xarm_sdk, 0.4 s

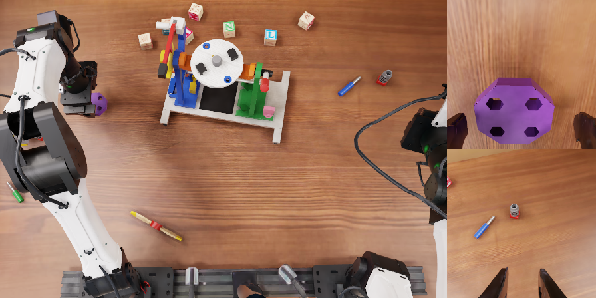R 297 -343 237, 75 -23 -62, -30 -96 0, 23. L 428 359 56, 2 1 -100, 100 3 2, 80. Camera 37 35 886, 30 0 -95, -1 -100 -1
right.set_servo_cartesian([297.5, -342.7, 236.8, -180.0, -52.0, -17.2])
right.set_gripper_position(205)
left.set_servo_cartesian([428.0, 359.3, 56.0, 178.9, -0.3, 91.5])
left.set_gripper_position(722)

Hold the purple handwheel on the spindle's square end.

right.set_servo_cartesian([297.6, -342.8, 236.9, -180.0, -52.0, -17.2])
right.set_gripper_position(199)
left.set_servo_cartesian([422.2, 355.3, 36.9, 180.2, 0.1, 91.0])
left.set_gripper_position(733)
